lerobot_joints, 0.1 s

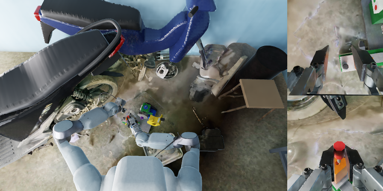R joints -16 73 -73 82 69 6 44, 510 128 195, 75 43 -50, 50 -86 1, 16. L joints -9 -48 75 -81 -95 35 -15, 582 170 208, 37 -19 -91, -49 -87 -1, 34. Camera 58 -6 1557, 44 0 -90, 2 -100 1
{"right_j1.pos": -16.2, "right_j2.pos": 72.6, "right_j3.pos": -72.9, "right_j4.pos": 82.3, "right_j5.pos": 69.2, "right_j6.pos": 6.5, "right_j7.pos": 43.6, "right_grip.pos": 16, "left_j1.pos": -9.5, "left_j2.pos": -48.1, "left_j3.pos": 75.5, "left_j4.pos": -80.5, "left_j5.pos": -95.0, "left_j6.pos": 34.9, "left_j7.pos": -15.5, "left_grip.pos": 34}

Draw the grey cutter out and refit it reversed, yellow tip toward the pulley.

{"right_j1.pos": -18.4, "right_j2.pos": 68.5, "right_j3.pos": -74.7, "right_j4.pos": 87.7, "right_j5.pos": 66.1, "right_j6.pos": 8.6, "right_j7.pos": 46.3, "right_grip.pos": 3, "left_j1.pos": -11.5, "left_j2.pos": -48.6, "left_j3.pos": 78.8, "left_j4.pos": -80.6, "left_j5.pos": -97.0, "left_j6.pos": 33.0, "left_j7.pos": -15.4, "left_grip.pos": 33}
